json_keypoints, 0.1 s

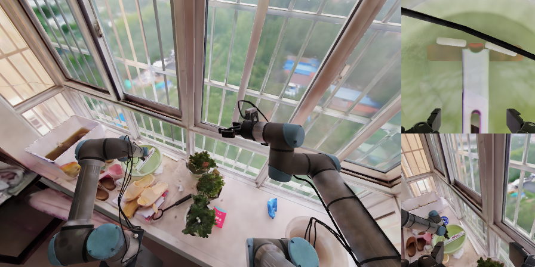R 437 -75 881, 59 60 -54, 65 -75 -13, 88. L 722 584 126, 12 -20 -97, 51 85 -11, 88. Camera -112 27 1431, 67 2 -74, 6 -100 3
{"right": {"points": [366.4, -147.9, 945.1, 402.2, -35.1, 887.7, 471.9, -115.8, 873.4]}, "left": {"points": [708.1, 608.2, 242.7, 749.9, 629.9, 119.9, 695.0, 538.1, 132.2]}}

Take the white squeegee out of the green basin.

{"right": {"points": [364.3, -141.2, 944.4, 397.1, -28.4, 885.2, 470.9, -106.2, 875.7]}, "left": {"points": [706.9, 608.5, 239.5, 748.7, 630.2, 116.7, 693.8, 538.4, 129.0]}}
